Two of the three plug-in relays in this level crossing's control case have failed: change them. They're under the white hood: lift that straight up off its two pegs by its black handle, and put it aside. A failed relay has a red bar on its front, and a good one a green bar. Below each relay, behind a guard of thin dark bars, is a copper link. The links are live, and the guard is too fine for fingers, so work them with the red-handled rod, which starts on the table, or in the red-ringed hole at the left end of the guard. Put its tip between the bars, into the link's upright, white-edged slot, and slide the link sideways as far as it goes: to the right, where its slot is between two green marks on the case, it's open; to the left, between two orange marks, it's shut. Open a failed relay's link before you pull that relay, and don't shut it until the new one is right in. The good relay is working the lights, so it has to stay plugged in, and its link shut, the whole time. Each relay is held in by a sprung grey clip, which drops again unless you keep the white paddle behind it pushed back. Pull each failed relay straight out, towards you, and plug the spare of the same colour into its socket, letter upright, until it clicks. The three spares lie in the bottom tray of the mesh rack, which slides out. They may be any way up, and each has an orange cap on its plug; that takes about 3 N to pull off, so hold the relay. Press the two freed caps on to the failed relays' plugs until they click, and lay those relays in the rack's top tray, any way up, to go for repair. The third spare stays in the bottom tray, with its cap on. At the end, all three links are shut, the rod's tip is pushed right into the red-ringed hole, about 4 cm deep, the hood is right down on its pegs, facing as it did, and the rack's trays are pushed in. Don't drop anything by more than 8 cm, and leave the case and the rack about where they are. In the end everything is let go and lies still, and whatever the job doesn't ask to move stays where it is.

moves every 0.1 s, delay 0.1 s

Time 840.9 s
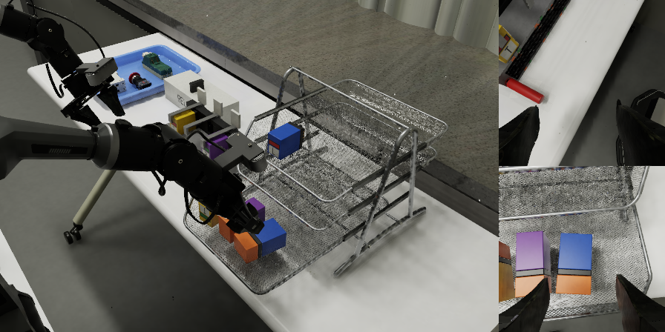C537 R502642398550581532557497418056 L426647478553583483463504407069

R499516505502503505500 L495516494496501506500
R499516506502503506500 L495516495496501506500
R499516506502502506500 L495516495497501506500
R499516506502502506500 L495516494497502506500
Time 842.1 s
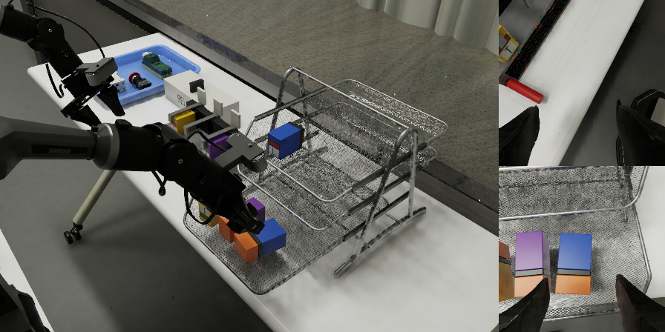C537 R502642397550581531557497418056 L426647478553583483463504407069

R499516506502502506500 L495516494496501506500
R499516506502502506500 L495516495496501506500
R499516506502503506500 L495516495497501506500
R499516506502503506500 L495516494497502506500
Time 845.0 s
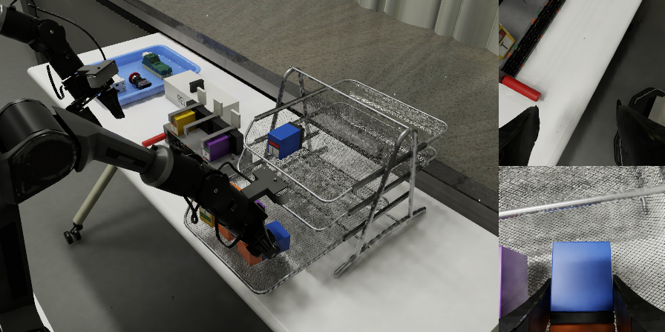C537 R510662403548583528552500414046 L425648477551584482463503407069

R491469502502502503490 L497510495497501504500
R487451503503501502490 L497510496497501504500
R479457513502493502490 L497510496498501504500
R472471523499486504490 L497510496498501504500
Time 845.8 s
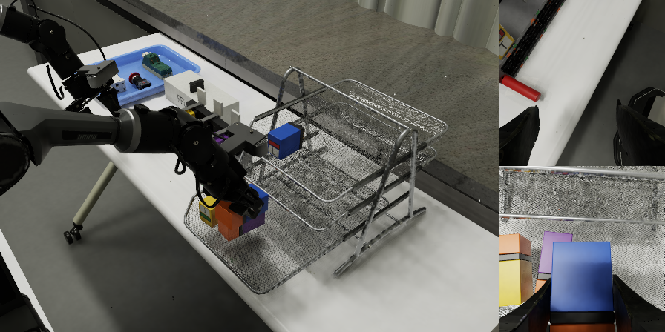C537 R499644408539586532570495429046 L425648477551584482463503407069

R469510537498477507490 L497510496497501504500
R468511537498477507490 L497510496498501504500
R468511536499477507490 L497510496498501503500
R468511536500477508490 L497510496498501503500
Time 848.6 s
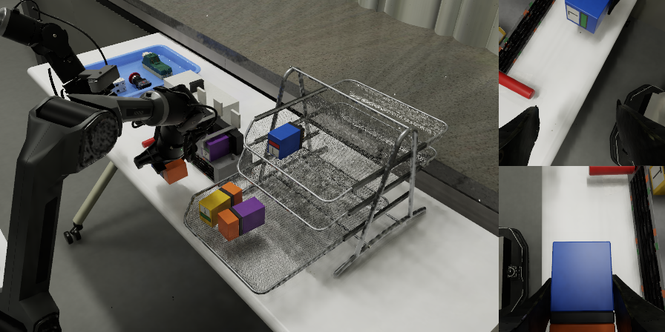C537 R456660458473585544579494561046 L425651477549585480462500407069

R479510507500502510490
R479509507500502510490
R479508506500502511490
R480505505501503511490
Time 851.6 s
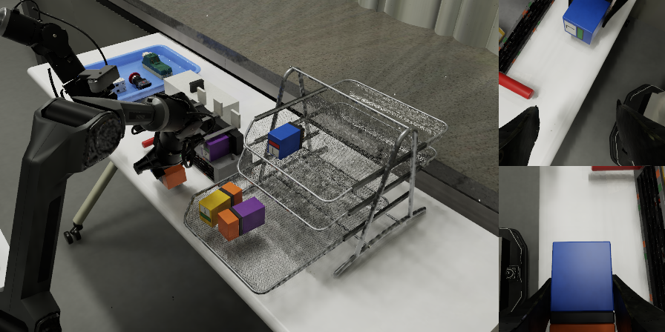C537 R455665460473585544579494561046 L425651477548585480462500408069

R474515505497504514490
R475514505498504513490
R476511505498504513490
R478506505499504512490
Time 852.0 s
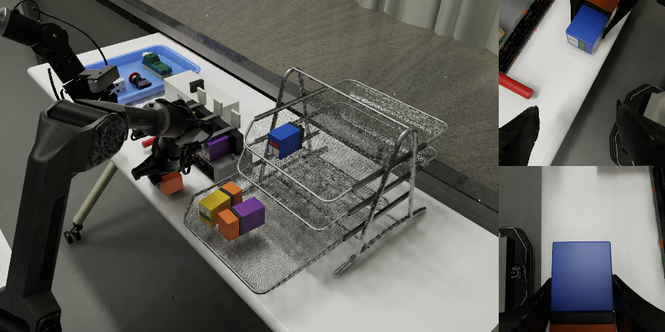C537 R453670460470586542579498561046 L425651477548585480462500408069

R479503504499504512490
R480500504500504512490
R481498504500504511490
R481498504500504511519
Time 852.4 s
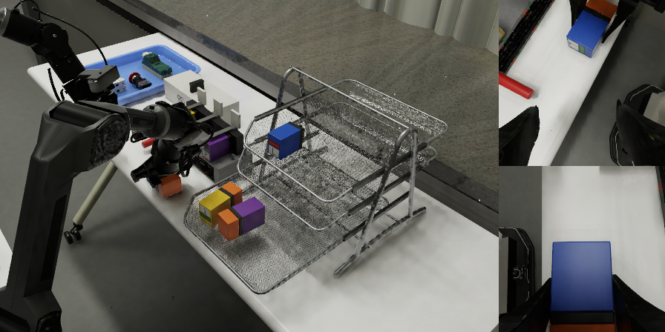C537 R452671460470586541579499561046 L425651477548585480462500408069

R481498504500504511519
R481499504500504511513
R481499503500503511500
R481499503500503511500
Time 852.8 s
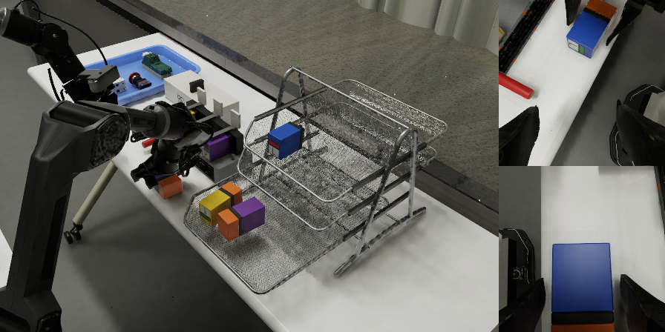C537 R452671460470586541580499560063 L425651477548585480462500408069

R481499503500503511500
R482499503500503511500
R482499503500503510500
R482499503500503510500
R484488499500503510500
R487477494500503511500
R488467487502506511500
R489463479504509512500
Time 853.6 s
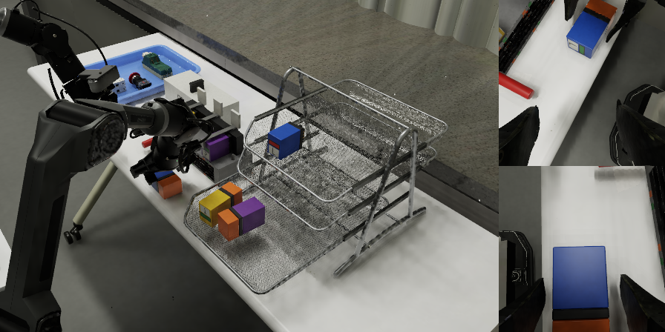C537 R453667460471585543580497559063 L425651477548585480462500408069

R487468478504510513500
R486470477506512514500
R487470477508515513500
R487473479509515513500
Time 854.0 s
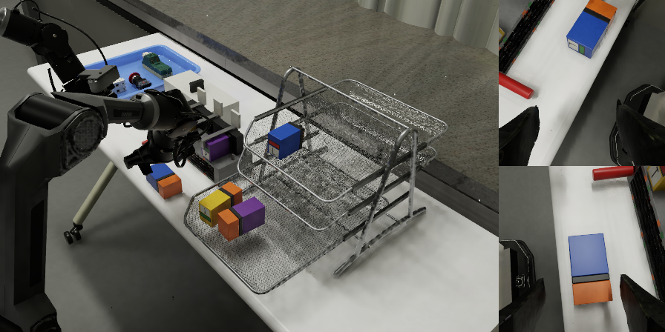C537 R454655452473582551585496552063 L425651477548585480462500408069

R488472480510518513500
R487472480511521513500
R488482488508517513500
R486488493506519513500
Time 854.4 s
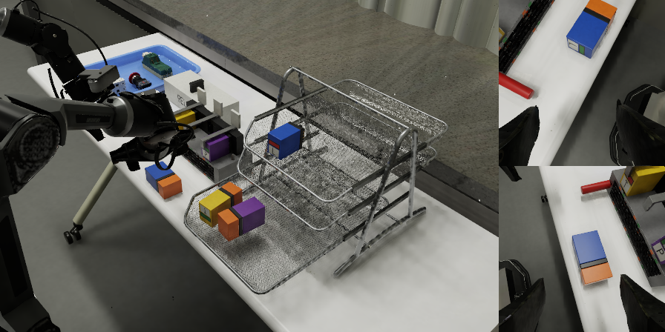C537 R453643444481575564593492537063 L425651477548585480462500408069

R484492496505522515500
R481494497506526516500 L507501496501504501500
R478496500506527517500 L513502492501507502500
R479499501507527518500 L523504486503513503500
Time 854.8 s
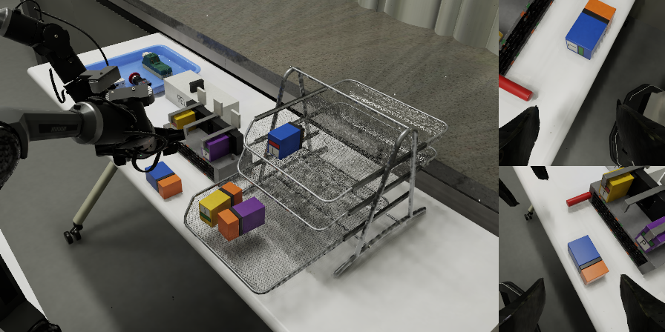C537 R451637440494569572598492516063 L426651476548585479460500408069

R480501500508527519500 L529505483504516504500
R482502500509526519500 L532505480505519504500
R483502499509525520500 L533505480505519505500
R485502499510524520500 L533504480505520505500
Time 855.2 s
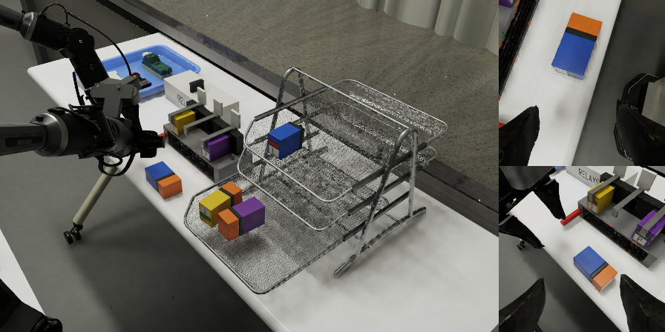C537 R445633440506560580600502491063 L436654470539588473444500417069

R485503498510523520500 L533503480505519504500
R486505498511522520500 L531502481505519504500
R487507497510520520500 L527500483505517503500
R491510499508515516500 L517497489504512502500
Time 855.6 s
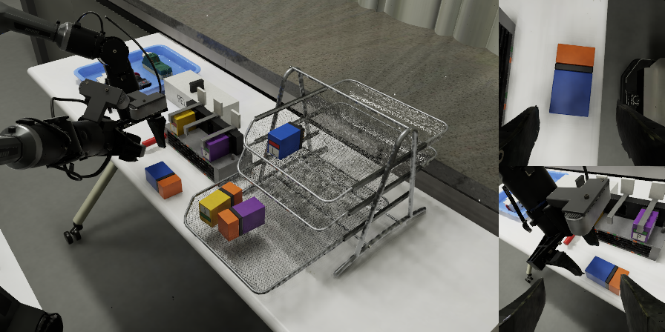C537 R440628439516549585594519471063 L448657462527591469427499432069

R491509499509514515500 L512494492503509501500
R491507498510515515500 L512492494503508500500
R491505497512516516500 L508490497503506499500
R493505497512516516500 L503489499502503499500
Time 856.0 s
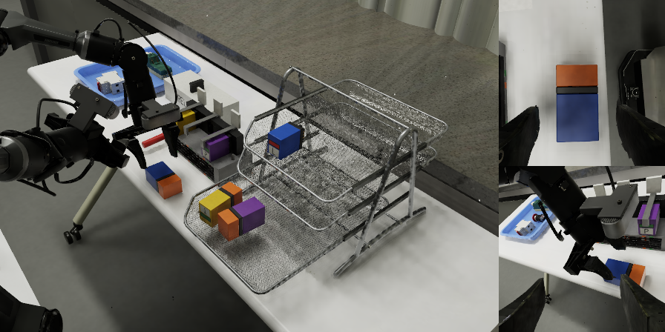C537 R436626438521540589586537464063 L453660459521593468420498440069

R498508498508513512500 L500488501
R500509499506511510500 L500487501
R499509499505510509500 L500487502502501497500
R499510499506510509500 L500487502502500497500
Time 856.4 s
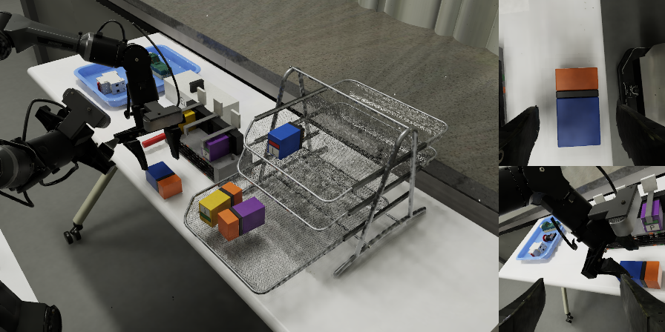C537 R433623437525531592576552461063 L454660459519593468419497442069

R499511499504509507500 L500488502
R500512499504508506500 L500488501
R499513499504508506500 L500487501
R501516500501506504500 L500487501
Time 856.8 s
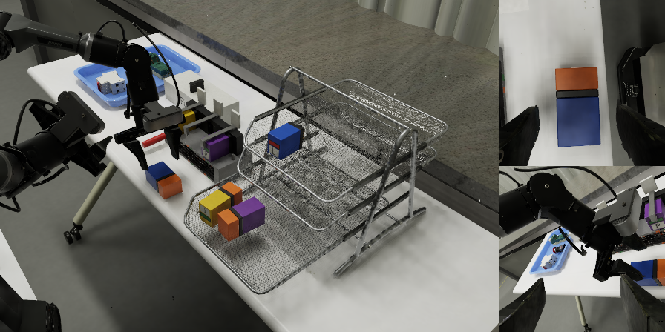C537 R431621436528524593568563463063 L454660458519593469419497442069

R502518501498505501500 L500488502
R503519502496504499500 L500487502
R504520502496504499500 L500487502
R503520502496503498500 L500487502
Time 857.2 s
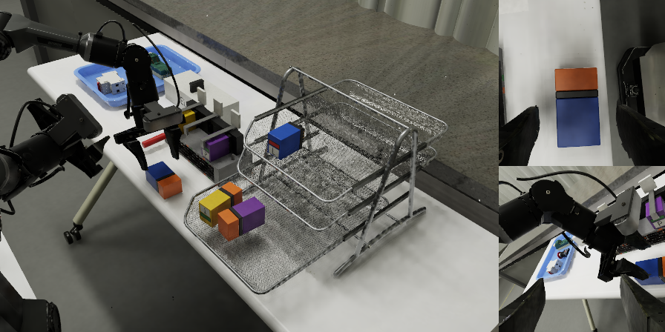C537 R430620436530522593565567464063 L454660458519593469419497442069

R503519502495503498500 L500487502
R503519502495503498500 L500487502
R502519502495502497500 L500487502
R502518502495502497500 L500487502
R502518502495502497500 L500487502
R502519502495502497500 L500488502
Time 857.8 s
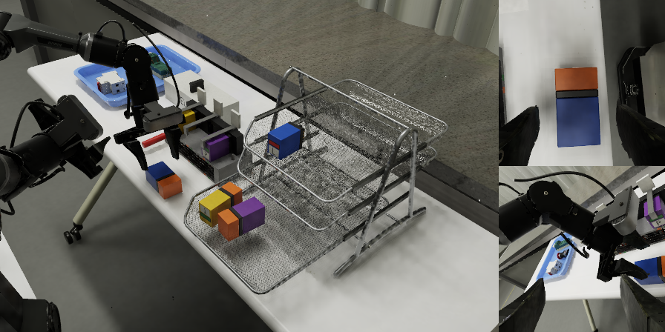C537 R431620436530522593564568463063 L454660458519593469419497442069

R502519502495502497500 L500488501
R502519502495502497500 L500488501
R502518502495502497500 L500490501
R502518502495502497500 L500492501
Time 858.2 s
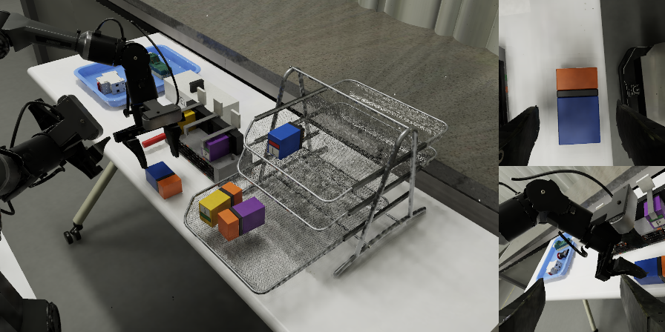C537 R431621436530522593564567463063 L454659459520593469419498442069

R502515502496502498500 L500493501
R502513501497502498500 L500494501
R502513501497502498500 L500495501
R502513501497502498500 L500495501
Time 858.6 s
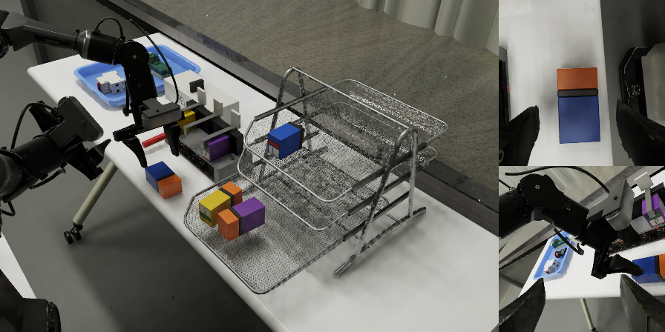C537 R431622436531523592564567462063 L454658459521593469419499442069

R502513501497502498500 L500496500
R502512501497502498500
R502512501497502498500
R502512501497502498500
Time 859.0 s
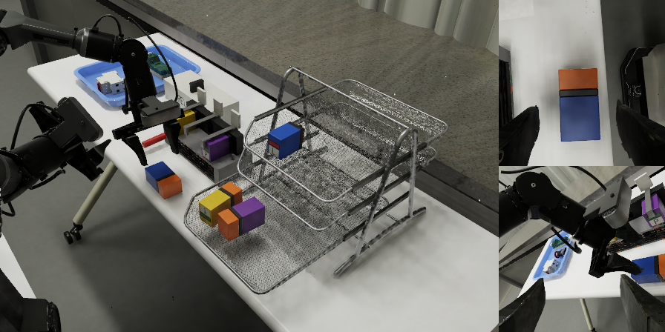C537 R431622436531523592564567462063 L454657459521593470419500442069

R503512501497502499500
R503512501497502499500
R502512501497502498500 L502508497502500502500
R502512501497502498500 L505515495505500504500
R502512501497502498500 L508523492507499506500
R503512501497502499500 L510529490509499507500
R503512501497502499500 L508530492508499507500
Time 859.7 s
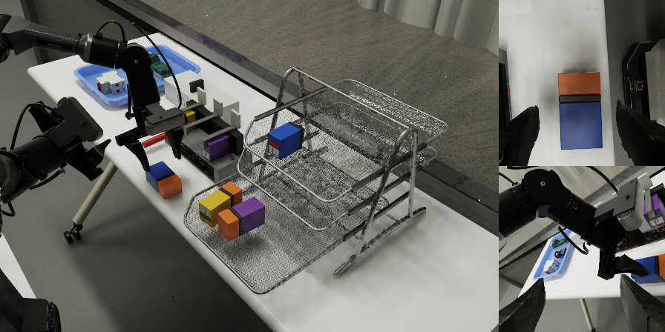C537 R431622436531523592564567462063 L455661457518595475419500441069

R502512501497502499500 L506528495508499506500
R501512501497502498500 L505523498507499505500
R502512501497502498500 L504520499506500504500
R503512501497502499500 L503513501504500502500
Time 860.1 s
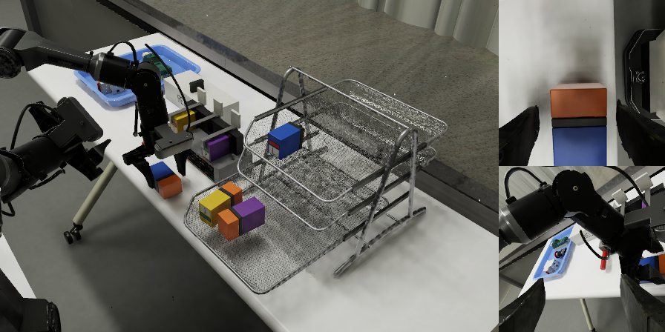C537 R431622436531523592564567462063 L457669454513598483420500440069

R503513501497502499500 L501507501
R502513501497502499500 L501503502
R502512501497502498500 L501502503
R502512502497502498500 L501502502501501500460
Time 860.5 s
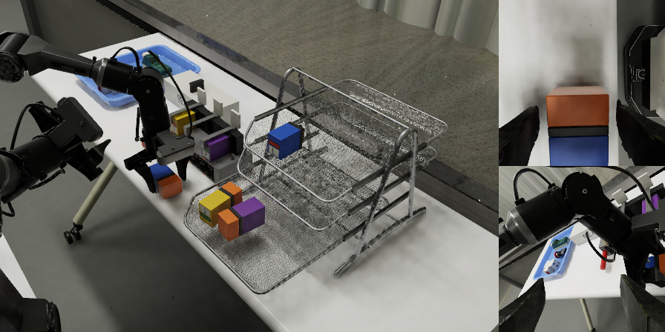C537 R431622436531523592564567462063 L457671454511598484420499440069

R503512502497502498500 L501502502501501500460
R503512501497502499500 L501502502502501500475
R502512501497502499500 L501502502502501500485
R502512501497501498500 L501502502501501500485
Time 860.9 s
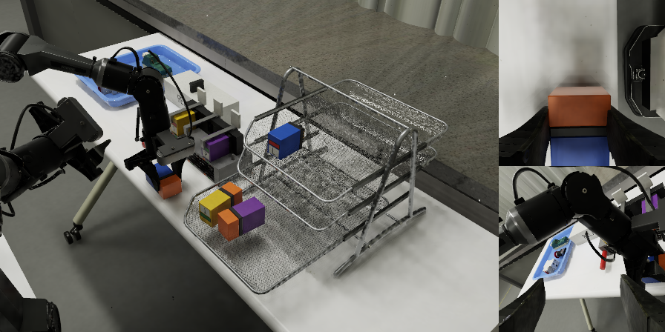C537 R431622436531523592564566462063 L457671454511598484420500440046

R502512501497501498500 L501502503501501500485
R502512501497502498500 L501502503
R502511501497502499500 L501502503
R502511501497502499500 L500491503499500498490
R502511502497502499500 L499480504496500496490
R502511502497502499500 L498470504493495494490
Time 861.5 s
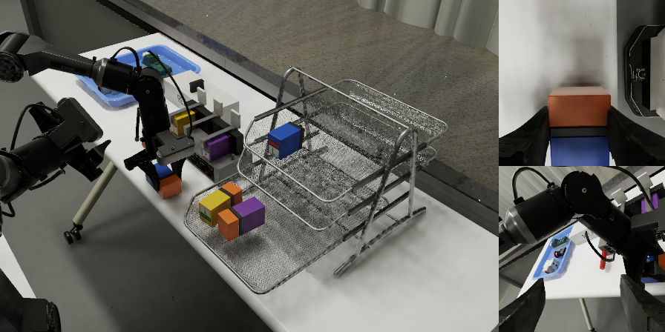C537 R431622436531523592564566462063 L457671454511598484420499440046

R502511502497502499500 L500461506491489492490
R502511502497502499500 L502458507491484490490
R502511502497502499500 L504459506491480489490
R502511502497501498500 L503463505491478490490
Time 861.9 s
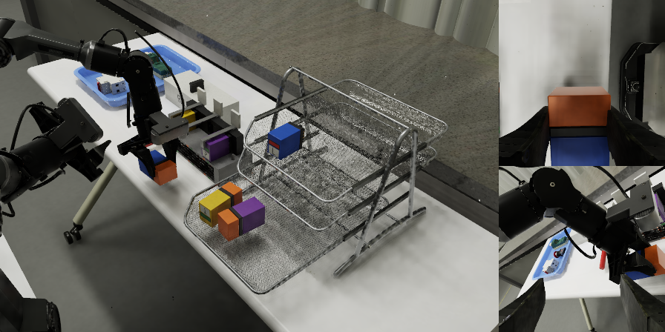C537 R431622436531523592564566462063 L455662456518596478427498432046

R502511502497501498500 L503466504491477491490
R502508501 L503471502490477493490
R502507501 L503475502489477494490
R501507501 L503479501488477495490
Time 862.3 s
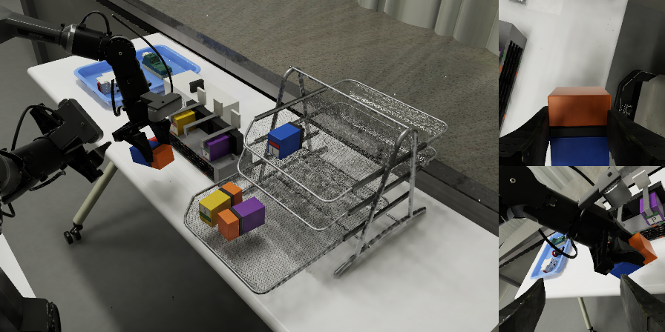C537 R431623436531524592564566461063 L454653456529592476445495417046

R502507501 L502481501488477495490
R502507501 L503481501487477496490
R502507501 L503481501487477496490
R502507501 L503481502487477495490
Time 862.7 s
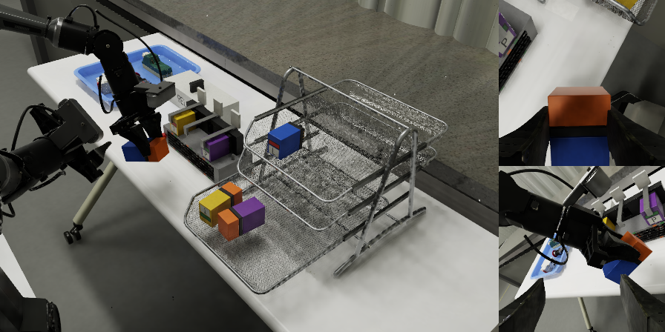C537 R431623436531524592564566461063 L452649456536589473466485407046

R502507501 L503481502487477495490
R502505500 L504481502487477495490
R502503500 L504482503487477496490
R502501500 L504482503486477496490
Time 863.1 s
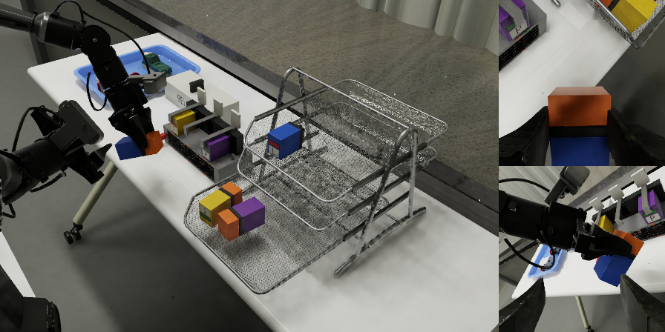C537 R431625436531525592565565460063 L449645455543586471489473404046

L504482503486477496490
L504482503486477496490
L504482504486478496490
L504482504485478495490
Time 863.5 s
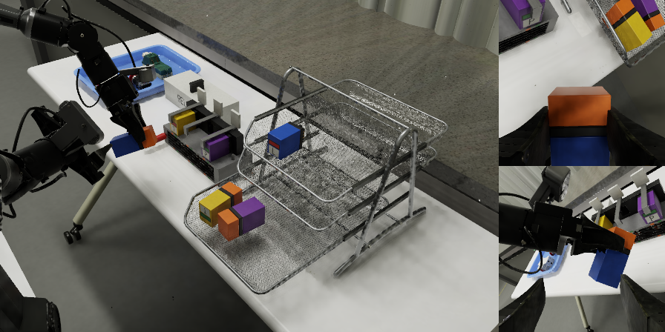C537 R431625436531525592565565460063 L447641455549582470511460409046

L504482505485478495490
L505482505485477496490
L505483505485477496490
L505483505485478496490
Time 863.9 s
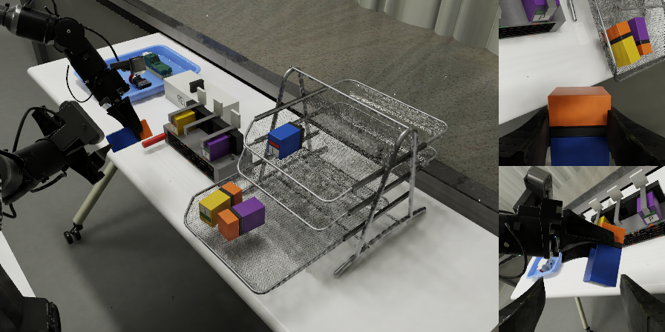C537 R431625436532525591565565460063 L446636454556577470530447421046

L504484505485478496490
L504483505484478496490
L504483506484478496490
L504484505484479496490
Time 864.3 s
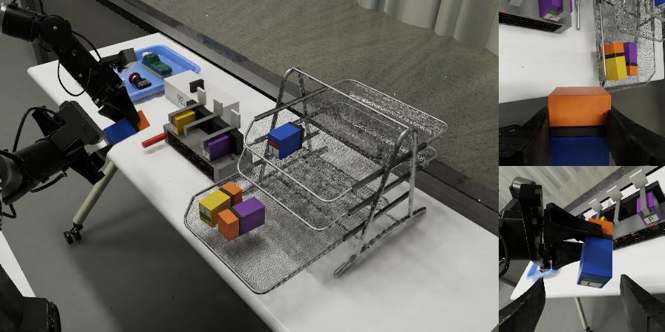C537 R431625436532525591565565460063 L444632454563572472546436439046

L505484505484480496490
L506487505487483496490
L506489505490486496490
L507492505494491497490
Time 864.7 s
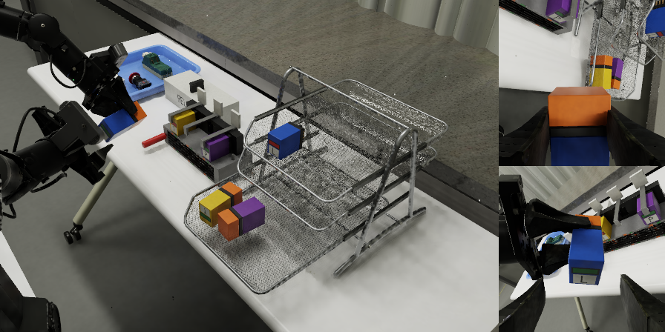C537 R431625436532525591565564460063 L442628454569567473555427459046

L508495505497494497490
L509497505499496497490
L509498505500497497490
L509497506501497497490
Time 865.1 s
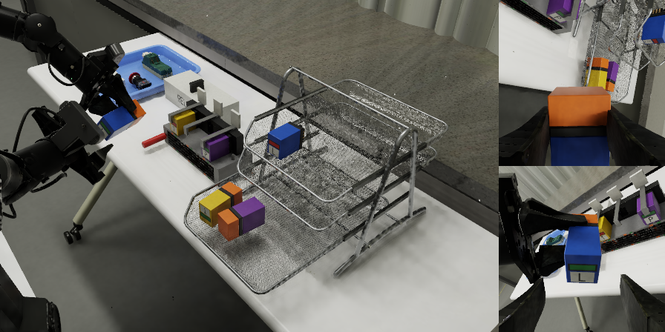C537 R431625436532525591565564460063 L442627454571566473556425465046

L509497506501497497490
L509497506501497497490
L509497506501497498490
L509498505501497498490
L509498505501497498490
L509497505502498497490
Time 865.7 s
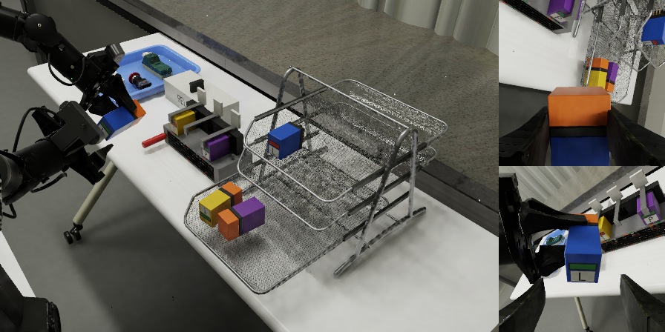C537 R431625436532525591565564460063 L442627454571565473557425466046

L509497506502498497490
L509497506502498497490
L509497506502498497490
L509497506502498497490
L509497506502498497490
L508498505501498498490
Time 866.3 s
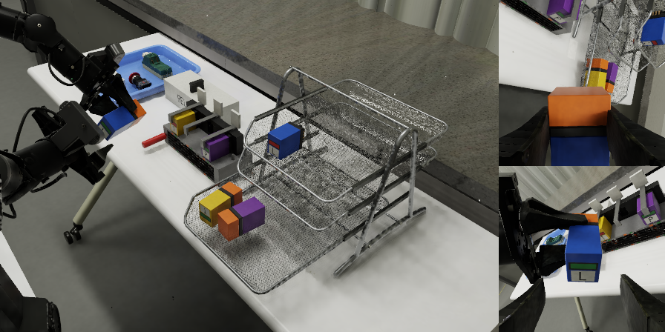C537 R431625436532525591565564460063 L442627454571565474556425466046

L506498503
L504500502
L503502501
L503502501
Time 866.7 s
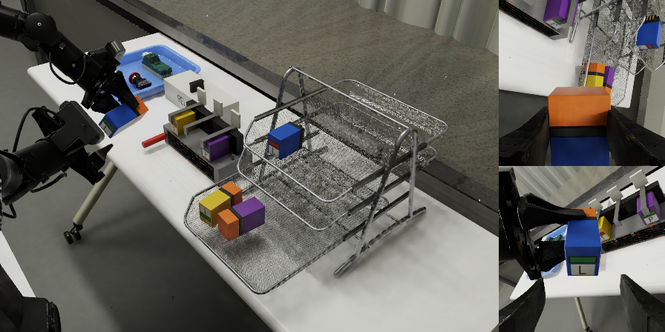C537 R431625436532525591565564460063 L443626455573564475555424465046

L503502501
L503502501
L503502501
L503502501
L503502501
L502501501
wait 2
